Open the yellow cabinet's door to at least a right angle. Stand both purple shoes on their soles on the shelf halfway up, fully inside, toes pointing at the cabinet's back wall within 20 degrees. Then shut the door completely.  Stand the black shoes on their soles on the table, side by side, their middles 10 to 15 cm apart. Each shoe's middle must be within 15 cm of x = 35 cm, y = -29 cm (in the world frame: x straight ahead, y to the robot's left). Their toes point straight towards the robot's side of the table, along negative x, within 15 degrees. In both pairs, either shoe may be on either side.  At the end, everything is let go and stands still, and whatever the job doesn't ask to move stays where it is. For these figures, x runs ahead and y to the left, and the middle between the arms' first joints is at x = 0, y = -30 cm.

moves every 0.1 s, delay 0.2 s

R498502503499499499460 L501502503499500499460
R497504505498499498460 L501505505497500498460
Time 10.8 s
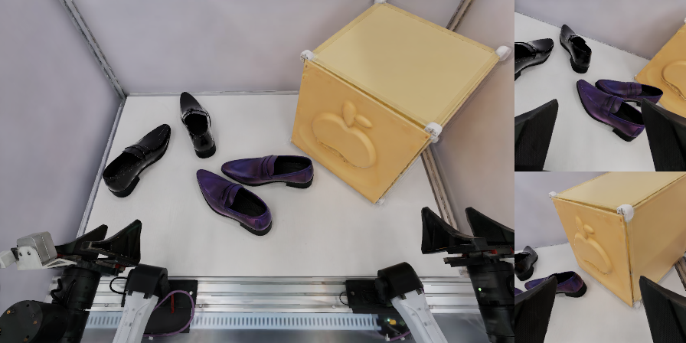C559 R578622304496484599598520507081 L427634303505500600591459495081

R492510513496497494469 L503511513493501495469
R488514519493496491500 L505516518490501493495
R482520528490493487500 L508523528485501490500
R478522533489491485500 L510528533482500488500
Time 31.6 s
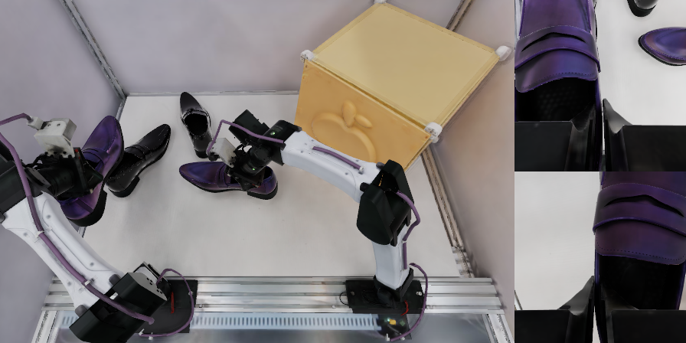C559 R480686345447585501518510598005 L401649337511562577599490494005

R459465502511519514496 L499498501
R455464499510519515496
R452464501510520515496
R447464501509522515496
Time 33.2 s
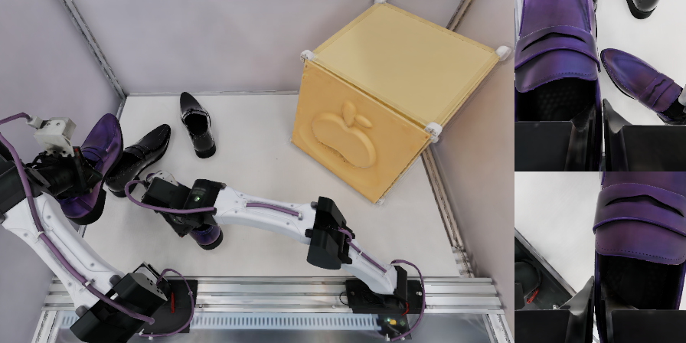C559 R439690320454584530567511573005 L401648338511561578599491493005

R497500515507508502496
R498498513507506502496
R499498513507505502496
R499500512506505501496
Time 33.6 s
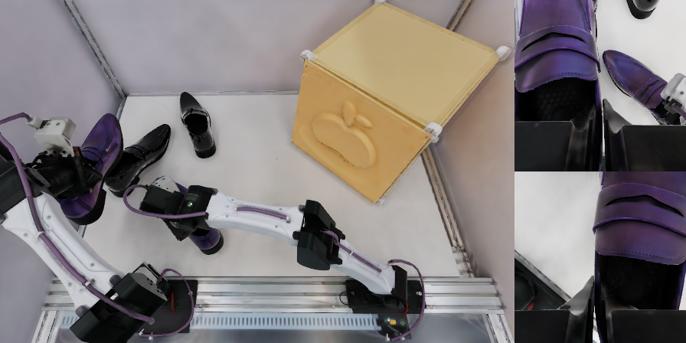C559 R440697320459586530571509570005 L401648338511561578599491493005

R498499512506505502496
R496496513507505503496
R495495513507504503496
R496498513507504503496
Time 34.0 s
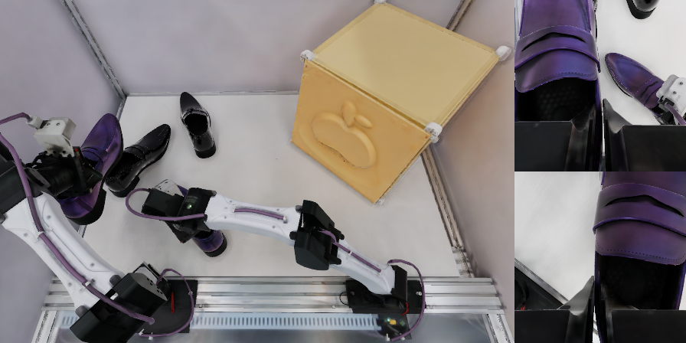C559 R442700319463588529571508570005 L401648338511561578599491493005

R496500513507504502496
R497503513507504502496
R497503513506504502540
R497503513506504502540
R496500512506504502534
R496498511506504502500
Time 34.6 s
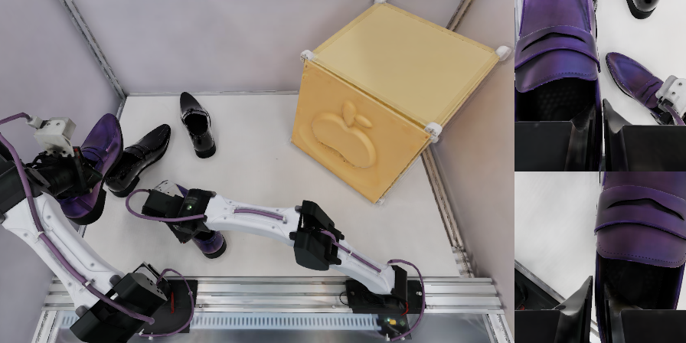C559 R441701319462588529571507570043 L401648338511561578599491493005

R498499511506504502500
R498499511506504502500
R498499511506504502500
R499498511506504501500
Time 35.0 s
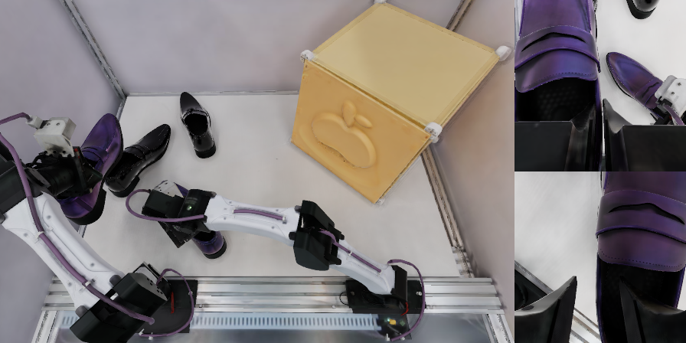C559 R441701319462588529571508570044 L401648338511561578599491493005

R498496511506504501500
R499496511506504501500
R499496511506504501500
R499496512506504501500
R499496512506504501500
R499496512506504501500
R499496511506504501500
R499496511506504501500
R498497510505504502500
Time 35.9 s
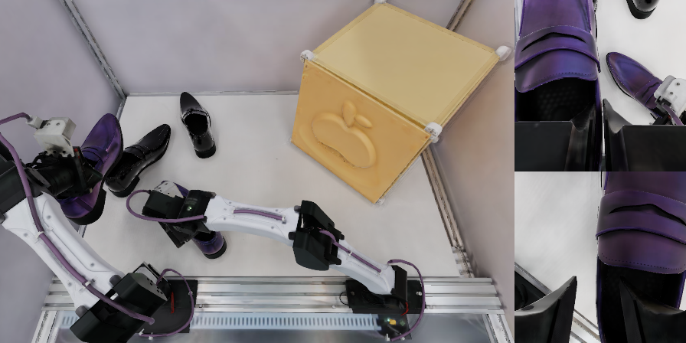C559 R441702320462588530572507569044 L401648338511561578599491493005

R498497509505503502500
R498497508504503502500
R499497508504503501500
R500497508504503501500
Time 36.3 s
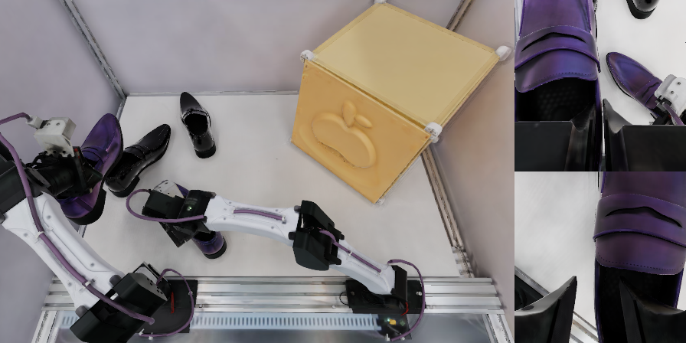C559 R441701320462587531572507569044 L401648338511561578599491493005

R499497507504503501500
R499497507504503501500
R499497507504503501500
R500497508504503501500
R500497508504503501500
R499498507503503501500
R499498506503502501500
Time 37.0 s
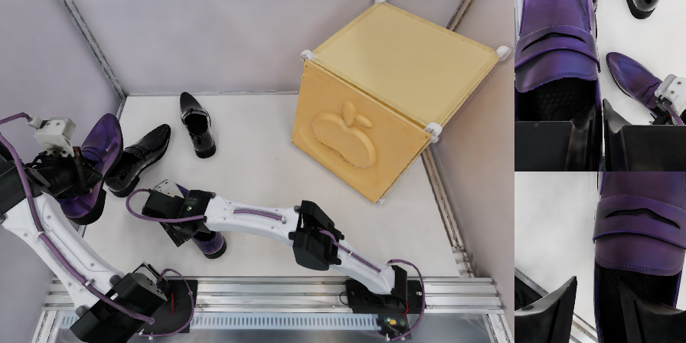C559 R441701321462587532572506569044 L401648338511561578599491493005

R499498505503502501500
R499498505503502501500
R499498505503502501500
R499498505502502501500
R499498505502502501500
R499498505502502501500
R498498504502502501500
R498498504502502501500
R498498504502502501500
R499498504502502501500
R499493504502502502500
R499490503502502502500
R499479503503502504500
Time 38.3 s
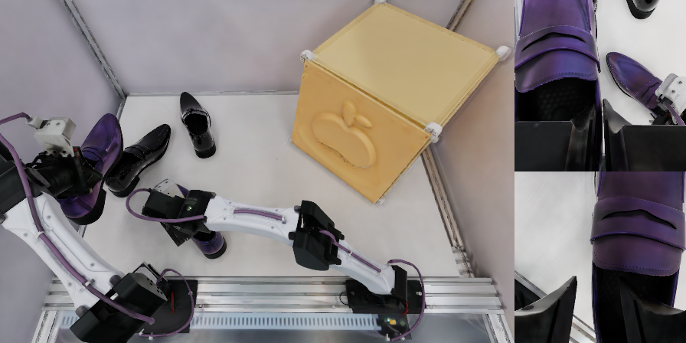C559 R441701321463587533573505568044 L401648338511561578599491493005

R500467502503501505500
R502451502504501507500
R504434502504501509500
R512421506506501510540
R512428507506501509540
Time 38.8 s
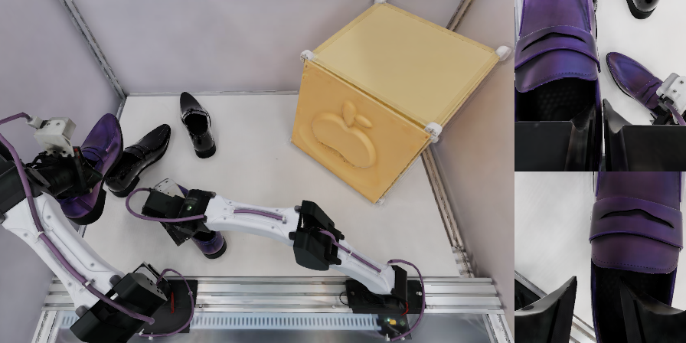C559 R442699321463586534573505568044 L401648338511561578599491493005

R519429510508500508530
R531436516510499505500
R544441524512498501500
R552448528513498499500
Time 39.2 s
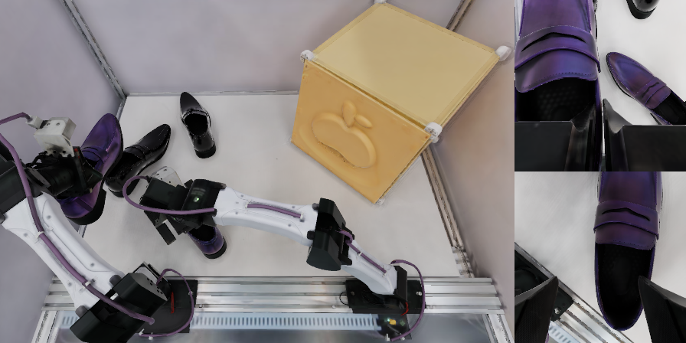C559 R445681322456582537572508569085 L401648338511561578599491493005

R550451530513498499500
R547459527513498498500
R532470519511497498500
R533473518510497498500
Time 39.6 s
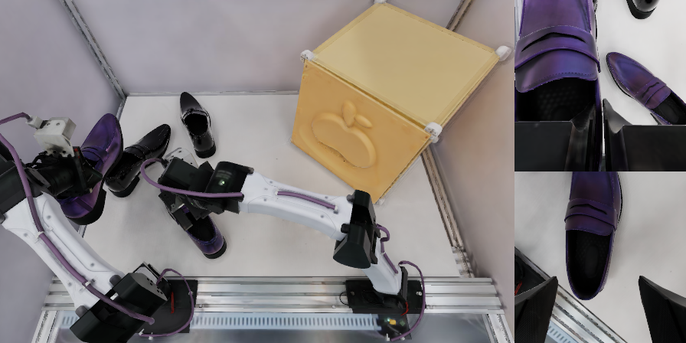C559 R458670329457579544572501569085 L401648338511561578599491493005

R535472519511497498500
R542469522512497497500
R534468519511498500500
R533464520511497501500
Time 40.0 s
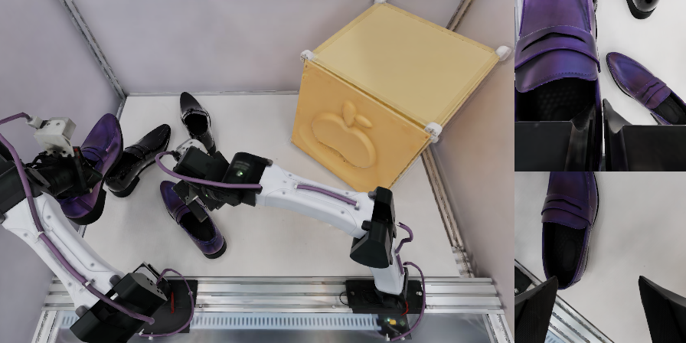C559 R467666333460579547570494571085 L401648338511561578599491493005

R535467518511497499500
R540468521512497498500
R533473517510498499500
R535472517511497498500
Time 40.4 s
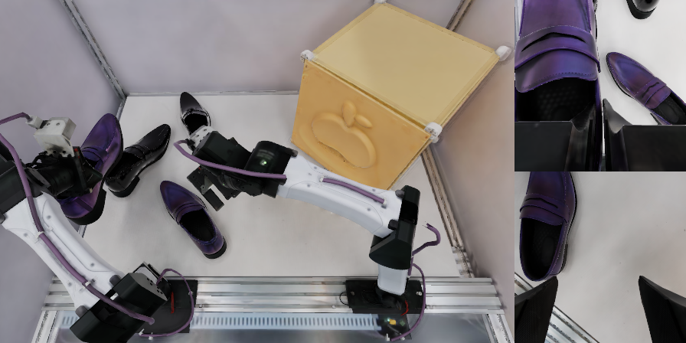C559 R477658339459575553569487571085 L401648338511561578599491493005

R536471517511497498500
R541471519512497497500
R534474517510498498500
R535472516511497499500
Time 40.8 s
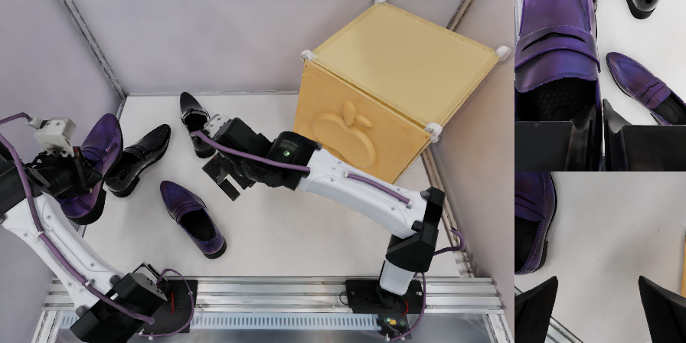C559 R486652344460572557567481571085 L401648338511561578599491493005

R535473516511497498500
R541473518512497497500
R532474515510497498500
R533473514510497498500
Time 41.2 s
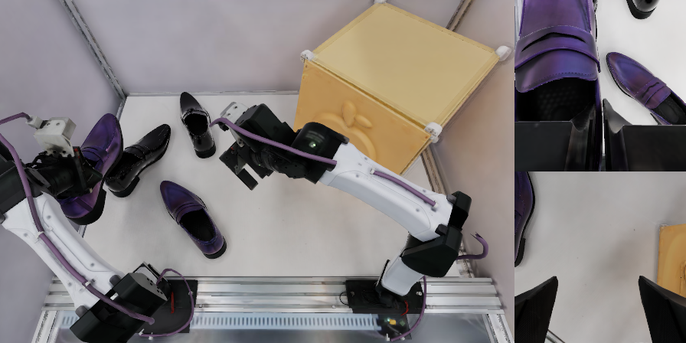C559 R495647348461569561566475570085 L401648338511561578599491493005

R532474513510496498500
R538472516511496498500
R532476511509496499500
R531475510509495499500
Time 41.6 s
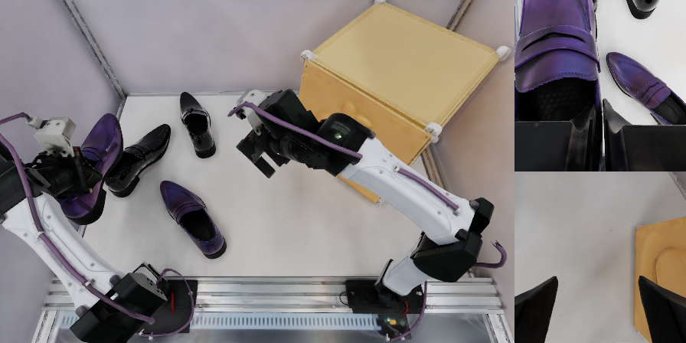C559 R505641354463565566566468568085 L401648338511561578599491493005

R529475511509494498500
R534474515510494497500
R528478512509496498500
R528474510510495498500
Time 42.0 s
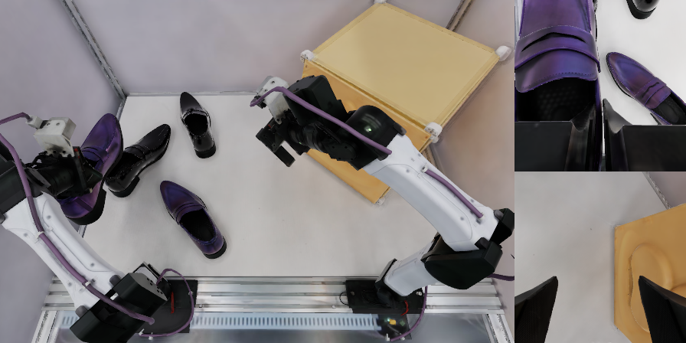C559 R515636358464562570564462567085 L401648338511561578599491493005

R528471509510494499500
R534468513511494498500
R528471511510496499500
R526467509511494499500
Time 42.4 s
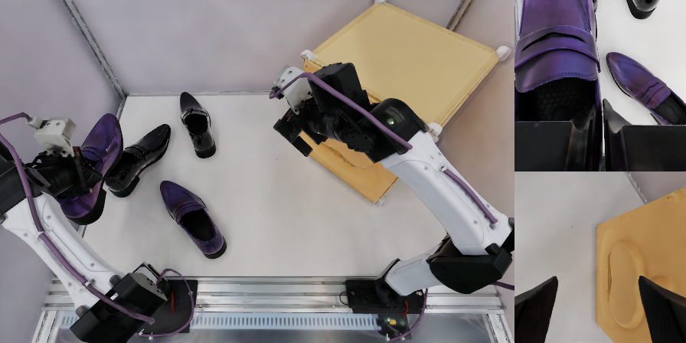C559 R524632363465559573562456565085 L401648338511561578599491493005

R526464508512493500500
R532461511513493499500
R528465508512495500500
R532459509514494498500
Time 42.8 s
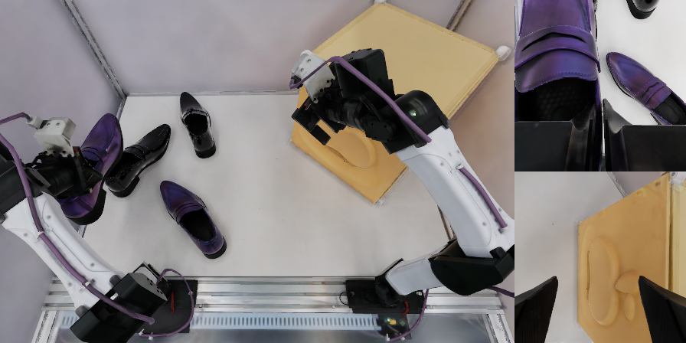C559 R536626369467555577561450562085 L401648338511561578599491493005

R538455511515493497500
R544453513516493497500
R544458512516494496500
R529469507512492495500
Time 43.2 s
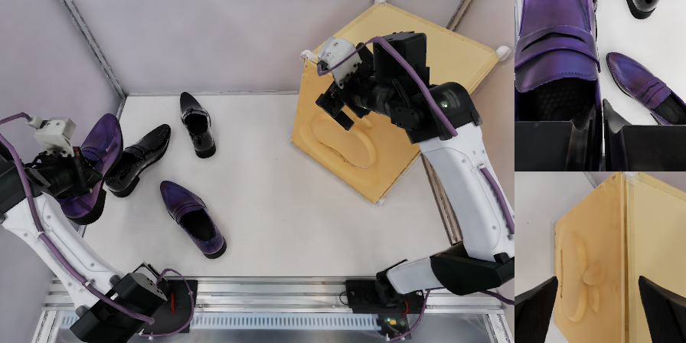C559 R550616374469547583560443555085 L401648338511561578599491493005

R512478502509491496500
R510479500510492498500
R510485501508493498500
R514488502508494498500
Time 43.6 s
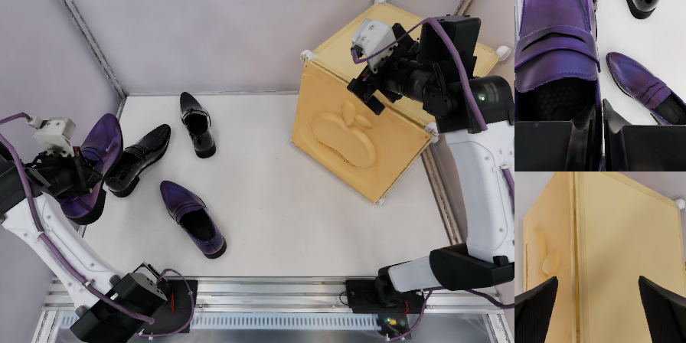C559 R557611376468543584556438554085 L401648338511561578599491493005

R513488501508495498500
R505489499507494499500
R502490498507495499500
R501492497507495499500
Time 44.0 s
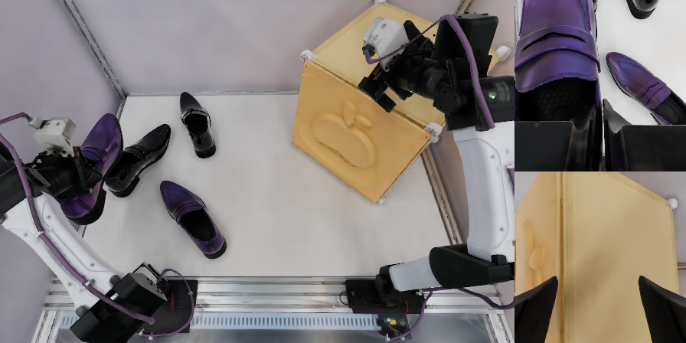C559 R562611378468543585555436553085 L401648338511561578599491493005

R504494497507496499500
R505493497507496500500
R504493498507496500500
R502493498507496500500
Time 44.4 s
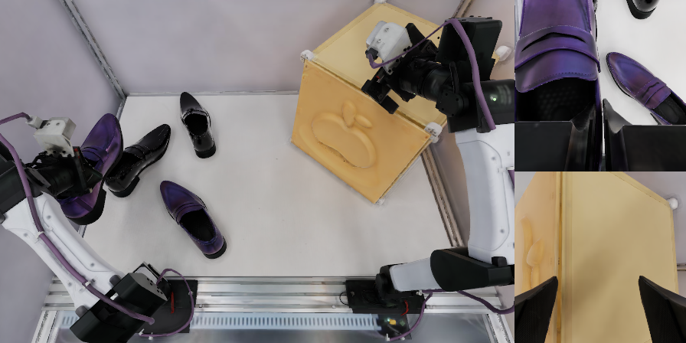C559 R564613377467542584554435554085 L401648338511561578599491493005

R499492497506496500500
R498491497506497500500
R497489498506497500500
R498489498506497500500
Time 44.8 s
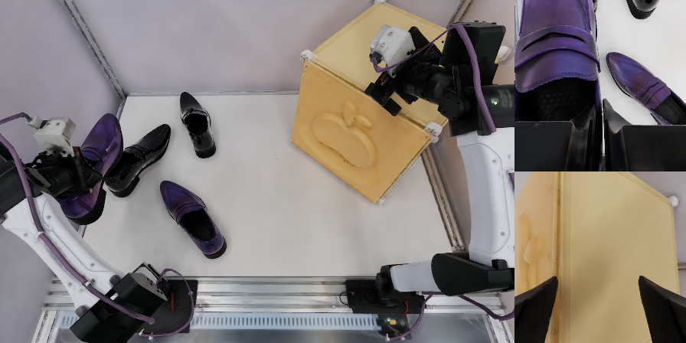C559 R565614377467542584554435554085 L401648338511561578599491493005

R498489497506497500500
R498490497505497500500
R498490497505497500500
R498490497505497500500
R498490497505497500500
R498490497505497500500
R498490497505497499500
R499491497505498499500
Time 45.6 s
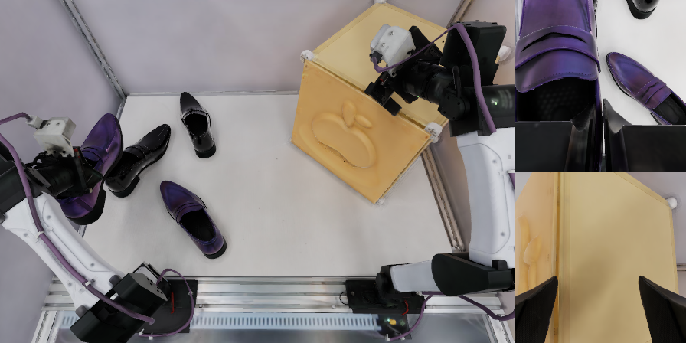C559 R565613377466541585554435553085 L401648338511561578599491493005

R499493498504499500500
R499497500
hold
hold
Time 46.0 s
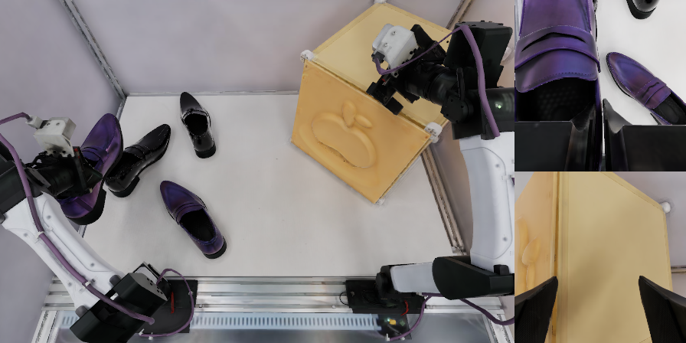C559 R565611377465538586553433552085 L401648338511561578599491493005

hold
hold
hold
hold
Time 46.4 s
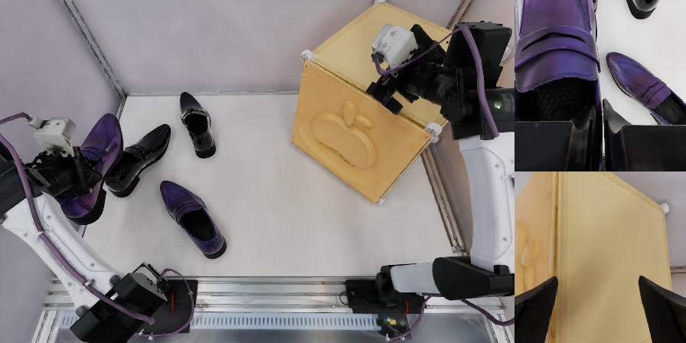C559 R565612377465538586553433552085 L401648338511561578599491493005

R500498499
hold
hold
hold
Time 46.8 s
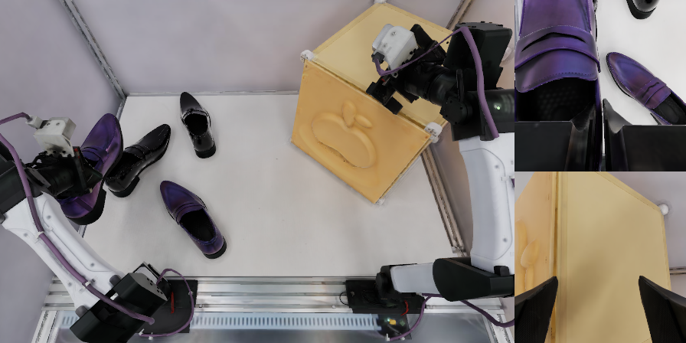C559 R564611377465537586553432551085 L401648338511561578599491493005

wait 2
R501503500
R502505500
R504509499
R506511498
R509513496
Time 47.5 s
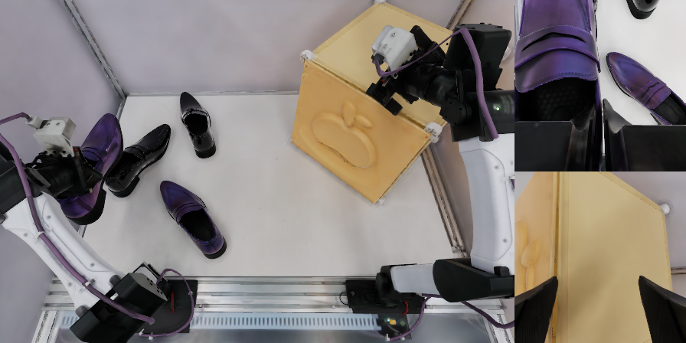C559 R565613377465538586553433552085 L401648338511561578599491493005

R510514496
R511513495
R511511494
R513509491
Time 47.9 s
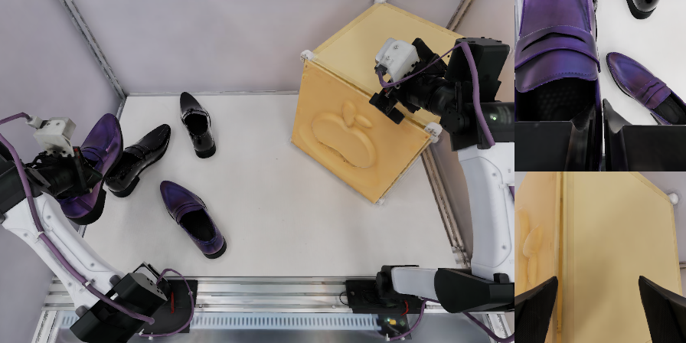C559 R569618375465537586554433551085 L401648338511561578599491493005

R514512488498498499500
R512513484496498500500
R509513480495497500500
R506513475495497501500
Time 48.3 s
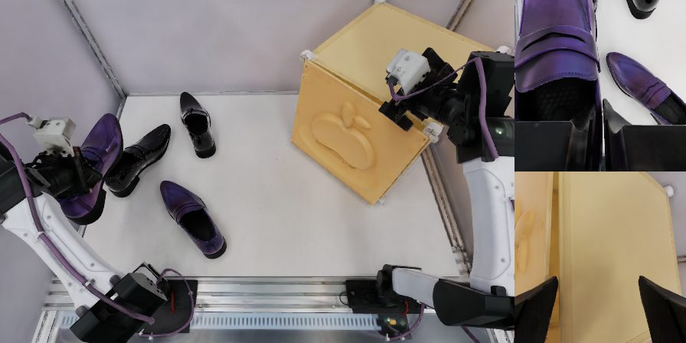C559 R575620372466536587554431549085 L401648338511561578599491493005

R504511473495497501500
R502512473494498502500
R500513474493498503500
R496514477491498507500
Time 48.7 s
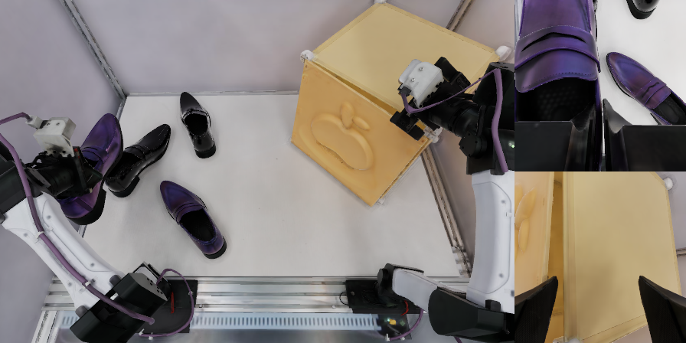C559 R578620364466536587553431549085 L401648338511561578599491493005

R493514478489498510500
R492513484489498509500
R490516489486499512500
R489517491484500513500
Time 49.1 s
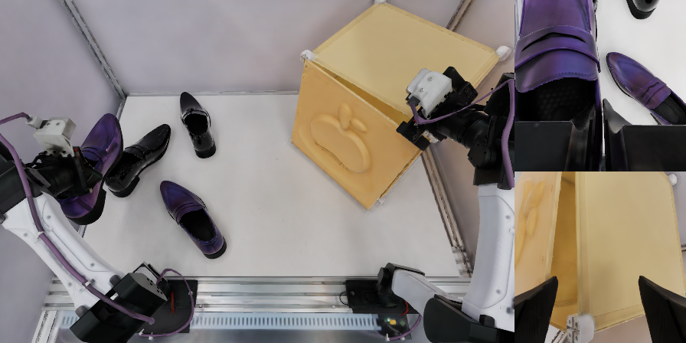C559 R577620360463536586555435552085 L401648338511561578599491493005

R490519492482501514500
R490520494482501514500
R489520495482500514500
R489521494482500514500
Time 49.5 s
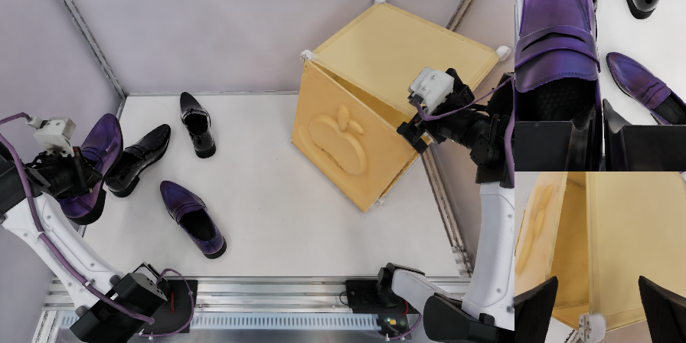C559 R575622359460540583560443556085 L401648338511561578599491493005

R489517493485500511500
R490510492490499509500
R491503493495499506500
R493501495496499505500
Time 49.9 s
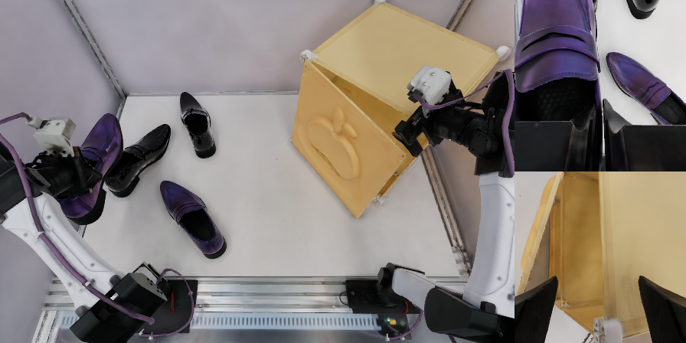C559 R574626358457545579564454561085 L401648338511561578599491493005

R493501495496499504500
R494501496496500504500
R494501495496500504500
R495501496496500504500
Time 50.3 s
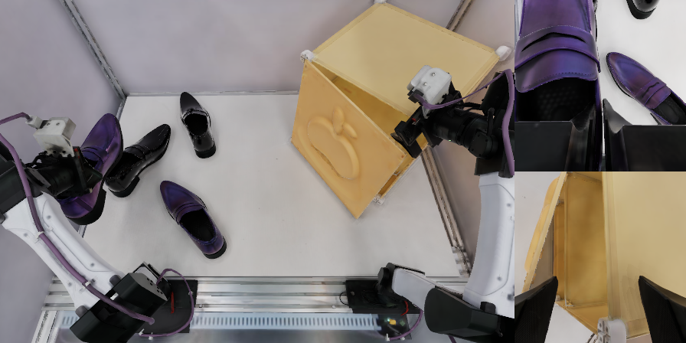C559 R574626358457545578564454561085 L401648338511561578599491493005

R495501496496500504500
R495501496496500503500
R494501496497499503500
R495501496497500503500
R496501496497500503500
R495501496496500503500
R495502496496500503500
R495502496496500503500
R496502496496500503500
R496502496496500503500
R494503496497501503500
R491505497497501502500
R482506494497501503500
R475508493497502504500
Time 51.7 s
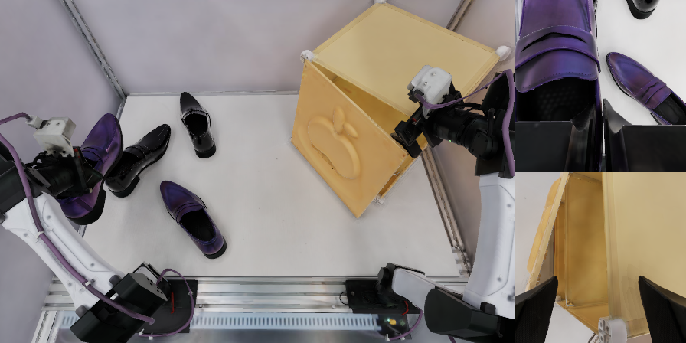C559 R573626357456544578565455561085 L401648338511561578599491493005

R467511492496503506500
R463514494494504508500
R471515499493505507500
R472517501492506509485
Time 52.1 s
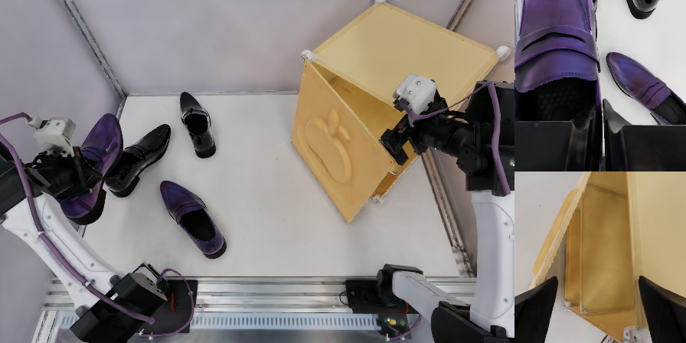C559 R562627352452543576563456564085 L401648338511561578599491493005

R471514500492507510485
R467513497493507511488
R462511497493506512487
R462511499493507513488
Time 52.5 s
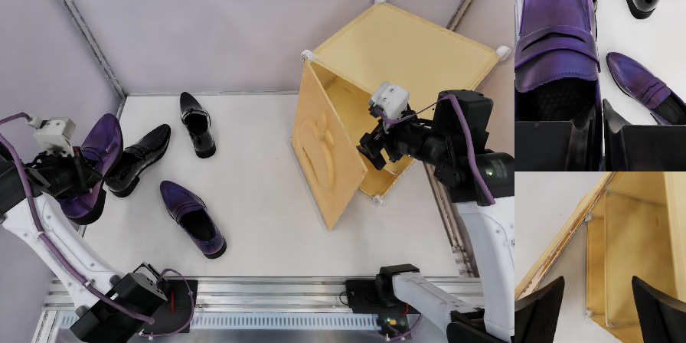C559 R550633351448545573565465568070 L401648338511561578599491493005

R462512501492507514492
R461513505492507514480
R460515509492507513481
R459516513492507512486
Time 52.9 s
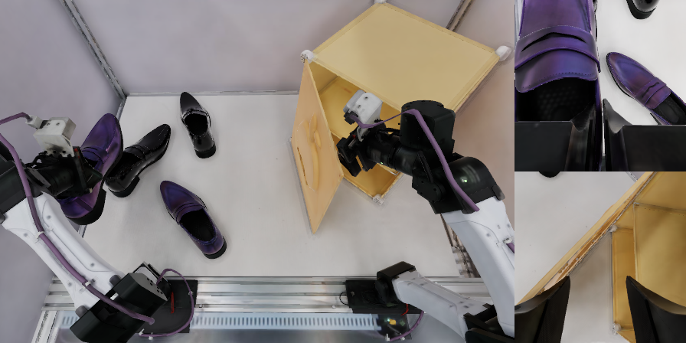C559 R537637348442544569567477571053 L401648338511561578599491493005

R467514514493507510500
R466511514494507509490
R463507514496506509490
R456506514497505510493
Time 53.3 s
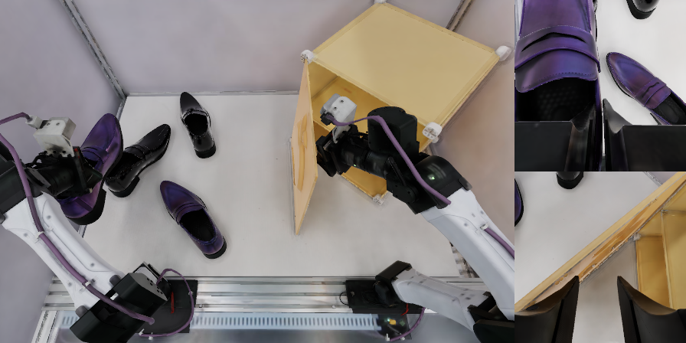C559 R524642349439543567570488571033 L401648338511561578599491493005

R453504516498505509490
R454500520500506509490
R454494522502506509493
R468489519503506508500
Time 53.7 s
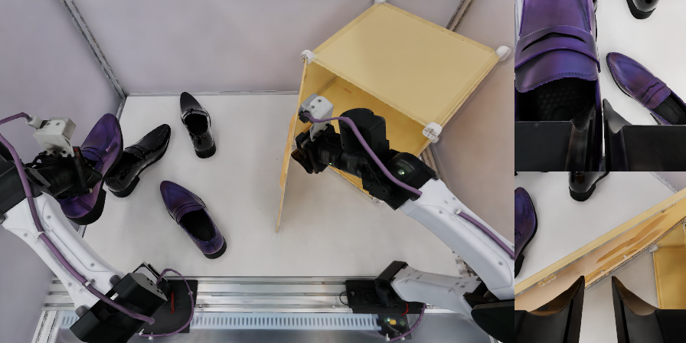C559 R512645351437542565570494571020 L401648338511561578599491493005

R468485521504506508488
R466482524505505508488
R458482527505505507491
R456489531504504506493
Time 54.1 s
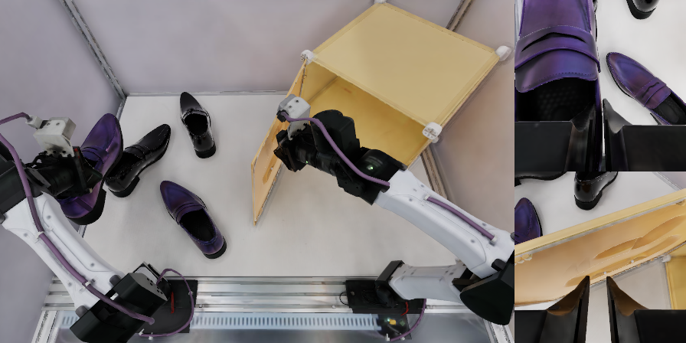C559 R501646357436539567571496570006 L401648338511561578599491493005

R458491534504504506494
R462490535504504507500
R465488538505503507500
R467488540505503507500
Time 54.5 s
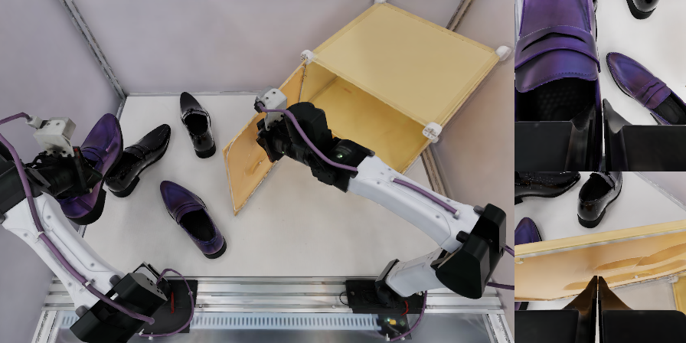C559 R489649366436537568571496570000 L401648338511561578599491493005

R471488538505502507500
R475489535504501506500
R482489532504501505500
R485488528504501505500
